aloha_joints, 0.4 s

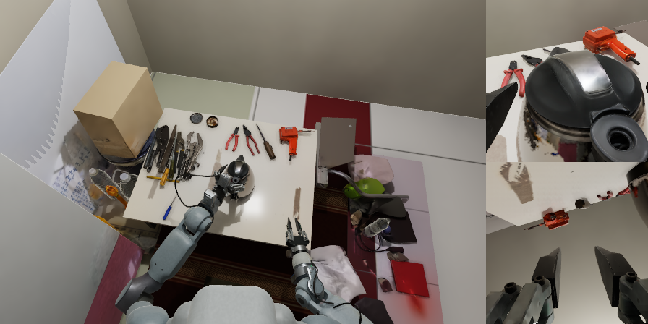R joints -91 31 5 129 -129 -15 -37, 420 -222 98, 96 11 -25, -5 97 25, 31. L joints 46 -65 0 -108 -32 33 -8, 612 15 168, 85 -46 -26, -48 -88 0, 101. Camera 65 -12 1269, 47 0 -88, 3 -100 1
[0.801, -1.134, -0.004, -1.880, -0.560, 0.572, -0.138, 1.00, -1.589, 0.540, 0.092, 2.260, -2.249, -0.263, -0.652, 0.31]

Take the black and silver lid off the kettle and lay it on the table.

[0.799, -1.135, -0.005, -1.880, -0.567, 0.575, -0.139, 0.83, -1.589, 0.540, 0.092, 2.260, -2.249, -0.263, -0.652, 0.30]
